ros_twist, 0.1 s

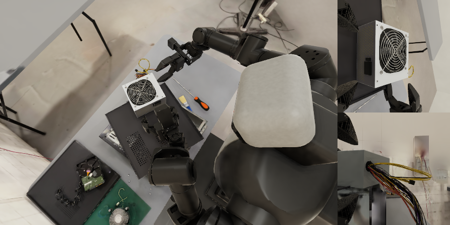R 503 -153 210, 28 96 0, 1 0 -100, 92. L 392 -1 243, 72 -39 -57, -48 -88 0, 92. Camera 179 203 985, 20 -29 -93, -82 -57 0

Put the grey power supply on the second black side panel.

right_twist: {linear: {x: 0.019, y: 0.058, z: 0.002}, angular: {x: 0.00, y: 0.00, z: 0.00}}
right_gripper: {position: 0.092}
left_twist: {linear: {x: -0.013, y: -0.020, z: 0.008}, angular: {x: -0.05, y: 0.01, z: -0.02}}
left_gripper: {position: 0.092}
